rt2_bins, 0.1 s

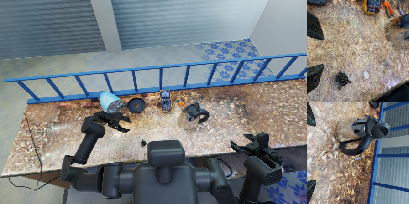R 264 -449 247, 76 31 -58, 36 -93 -2, 95. L 404 217 137, 8 -63 -78, -98 8 -17, 49. Camera -121 29 1226, 56 1 -83, -2 -100 -3

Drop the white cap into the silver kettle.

0 128 128 128 128 128 128 0 124 118 124 132 129 114 127
